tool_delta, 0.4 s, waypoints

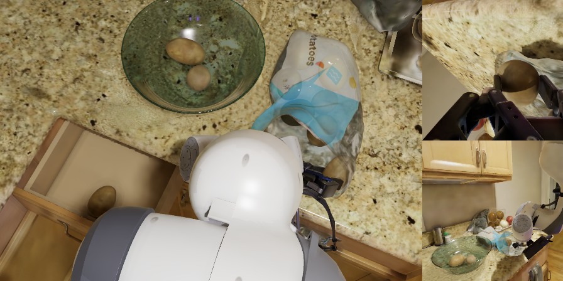R 228 976 329, 77 63 11, -52 51 68, 49. Camera 1010, 0 92 39, 100 0 0

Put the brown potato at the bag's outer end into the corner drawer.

R552516352472516520489
